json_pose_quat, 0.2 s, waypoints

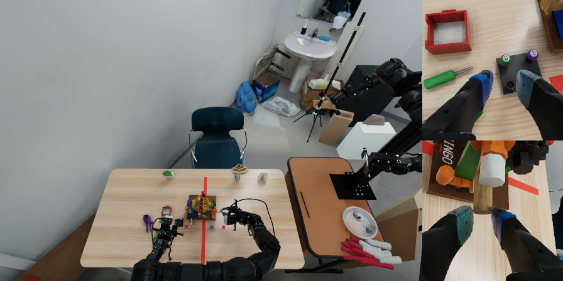R 350 -128 97, 45 74 -50, 76 -4 64, 15. L 302 159 52, 75 -13 -65, -18 -98 -1, 22. Camera -68 -62 1273, 62 0 -78, -1 -100 -1
{"right": {"position": [0.350, -0.128, 0.097], "rotation": [0.048, -0.518, -0.693, -0.500], "gripper": 0.015}, "left": {"position": [0.302, 0.159, 0.052], "rotation": [0.034, 0.904, -0.083, 0.418], "gripper": 0.022}}

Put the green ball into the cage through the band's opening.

{"right": {"rotation": [0.051, -0.514, -0.693, -0.503], "gripper": 0.000}, "left": {"position": [0.303, 0.158, 0.045], "rotation": [0.040, 0.905, -0.081, 0.415], "gripper": 0.023}}
